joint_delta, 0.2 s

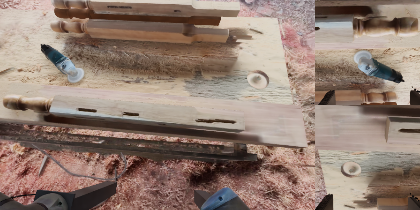R joints 46 -127 111 -96 -70 -40, 377 -425 411, 49 1 -87, 0 100 1, 88. L joints 73 -127 112 -104 -81 -14, 371 433 422, 50 1 -87, 1 100 2, 88. Camera 224 -72 750, 33 7 -94, 8 -100 -4

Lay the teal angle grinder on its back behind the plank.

L511513500493492498500
